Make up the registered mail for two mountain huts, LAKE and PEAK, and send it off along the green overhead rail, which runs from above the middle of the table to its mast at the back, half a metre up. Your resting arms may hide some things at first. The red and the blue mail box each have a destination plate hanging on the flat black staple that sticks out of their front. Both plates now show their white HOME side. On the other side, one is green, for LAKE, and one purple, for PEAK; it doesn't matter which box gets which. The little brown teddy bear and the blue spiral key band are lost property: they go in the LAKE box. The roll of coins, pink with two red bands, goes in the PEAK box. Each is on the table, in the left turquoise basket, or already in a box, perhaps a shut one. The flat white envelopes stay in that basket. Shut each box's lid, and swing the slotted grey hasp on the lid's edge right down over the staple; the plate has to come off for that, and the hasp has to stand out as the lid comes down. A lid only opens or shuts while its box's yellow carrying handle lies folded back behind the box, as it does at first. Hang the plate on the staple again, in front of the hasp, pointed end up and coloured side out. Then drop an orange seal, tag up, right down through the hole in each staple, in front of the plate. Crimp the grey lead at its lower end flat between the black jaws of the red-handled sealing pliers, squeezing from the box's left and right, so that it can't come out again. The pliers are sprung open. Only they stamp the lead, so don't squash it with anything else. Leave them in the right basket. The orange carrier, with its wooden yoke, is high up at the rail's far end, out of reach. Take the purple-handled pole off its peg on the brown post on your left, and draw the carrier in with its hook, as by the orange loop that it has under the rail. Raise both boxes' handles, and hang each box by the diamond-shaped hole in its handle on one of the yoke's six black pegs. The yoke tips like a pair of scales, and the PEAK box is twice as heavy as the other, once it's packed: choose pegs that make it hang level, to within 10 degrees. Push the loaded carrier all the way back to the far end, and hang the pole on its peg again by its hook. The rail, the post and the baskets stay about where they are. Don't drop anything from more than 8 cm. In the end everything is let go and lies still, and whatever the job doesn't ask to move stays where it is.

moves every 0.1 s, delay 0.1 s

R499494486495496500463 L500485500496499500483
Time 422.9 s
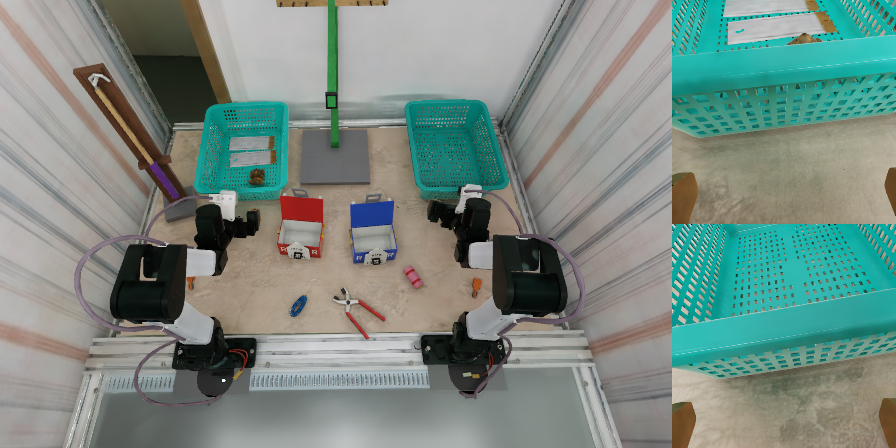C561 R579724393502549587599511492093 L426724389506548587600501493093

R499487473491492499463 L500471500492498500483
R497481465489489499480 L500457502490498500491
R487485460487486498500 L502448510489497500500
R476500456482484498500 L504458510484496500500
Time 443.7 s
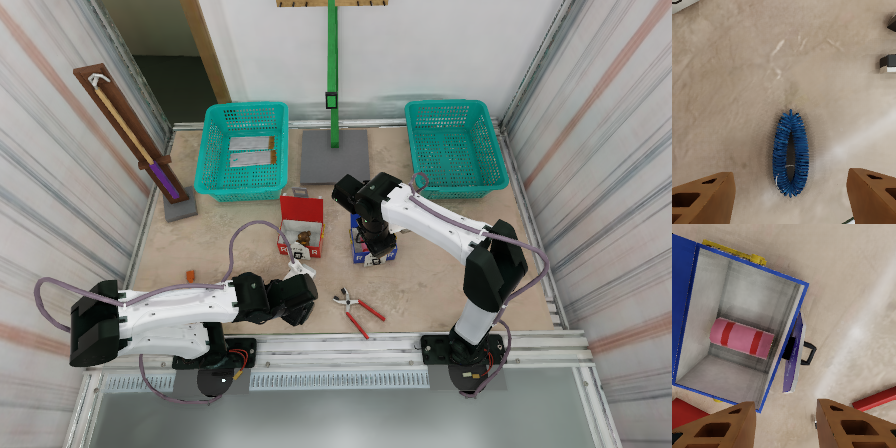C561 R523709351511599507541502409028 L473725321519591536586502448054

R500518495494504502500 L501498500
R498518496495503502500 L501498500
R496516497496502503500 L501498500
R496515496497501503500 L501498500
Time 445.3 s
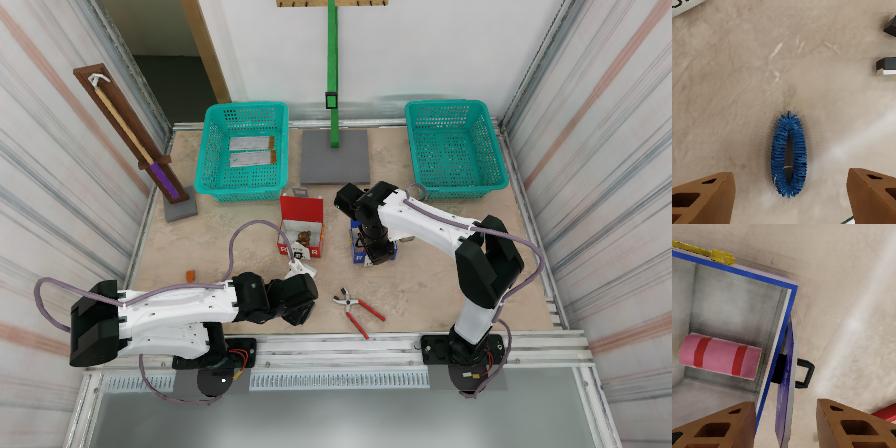C561 R522718350510599502538498408028 L473724321519591536586502448054

hold
hold
hold
R500499500500500500495 L499514499500501500495
R500499500500500500495 L499527499500502500495
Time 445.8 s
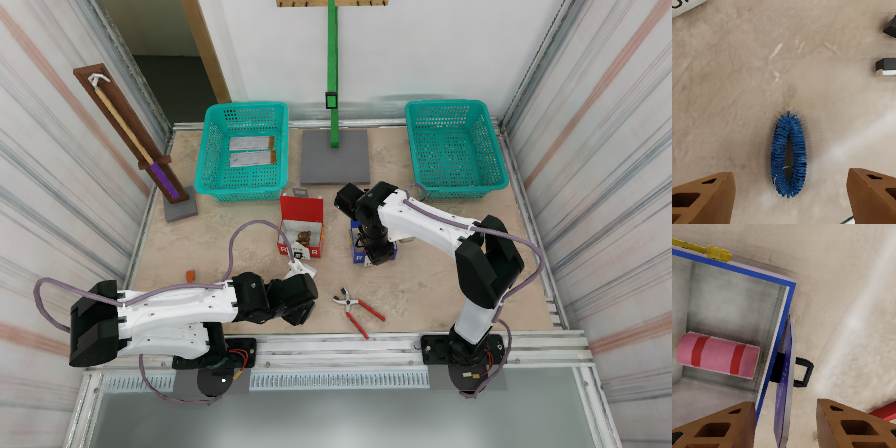C561 R522718350510600502538498408026 L473724321520591536586502448053

R500499501500500500490 L499535499500502500495
R500499501500500500490 L497539499
R500499500500500500490 L500533500
R500499500500499500492 L502528500
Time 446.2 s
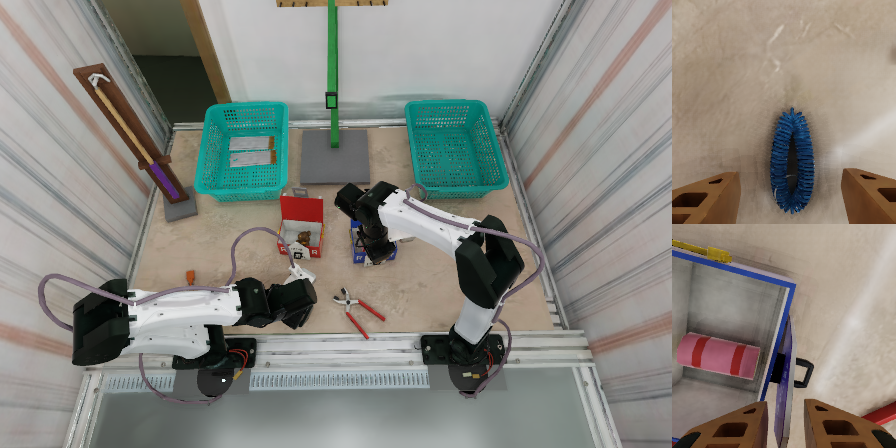C561 R522718350510600502538498408010 L473733321520591536585502448049

R500499500500499500494 L502520500
R500499500500499500495 L500515500
R504499490 L498512499
R508499479 L496512498
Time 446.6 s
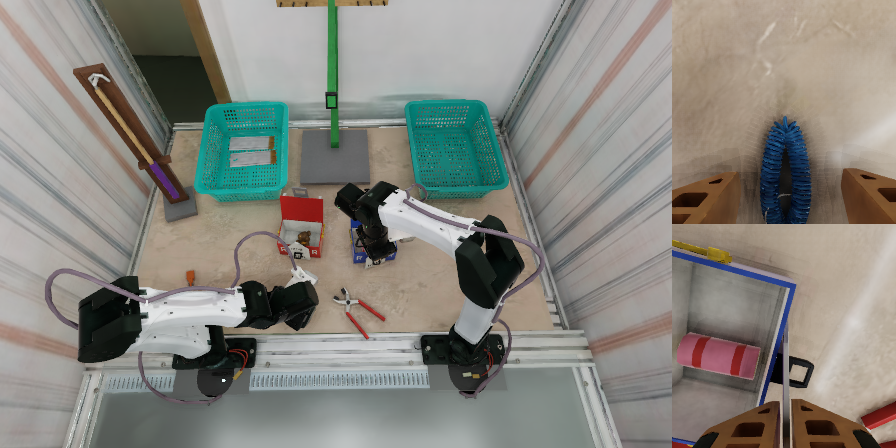C561 R522718350509600503538499407003 L475734322522590537585500448049

R513489473 L494513498499501503500
R518479468 L493513497499501503500
R517465473499500498505 L494511498499501503500
R517455479 L497506499
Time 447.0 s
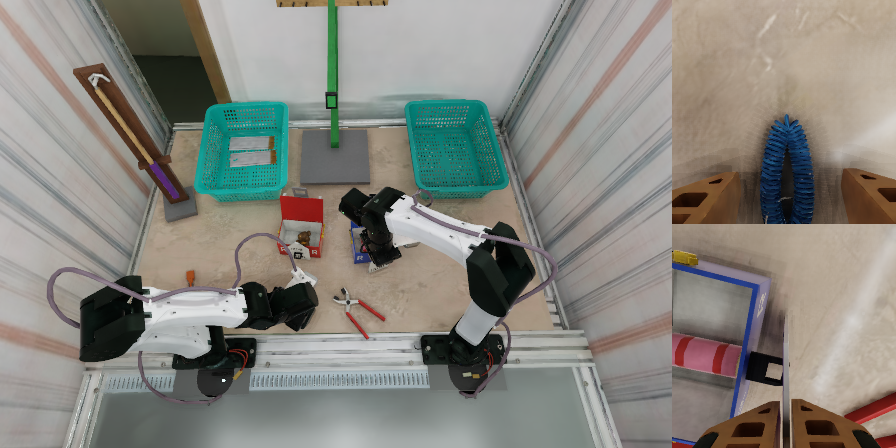C561 R525716345509600503538499407003 L473737321520591536585502447049

R515457483
R510467488498478498500 L499502499
R509480489495456497500 L498502499
R507488491494437496500 L498502499
